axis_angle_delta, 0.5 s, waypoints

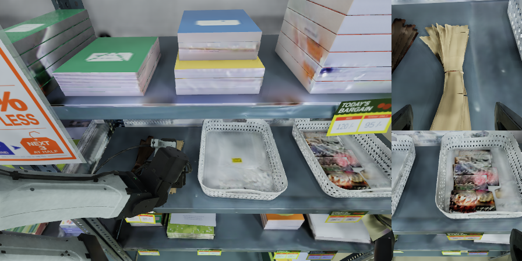R 105 -355 229, 84 3 -54, 1 -100 -4, 98. L 277 172 79, 83 1 -56, -1 -100 -3, 69. Camera -87 74 557, 74 2 -67, 1 -100 -2

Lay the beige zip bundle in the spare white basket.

right position: 0.0 0.0 0.0
left position: 5.8 0.1 -6.1; rotation: -0.16 0.99 -0.04 3.2; gripper: 6.9
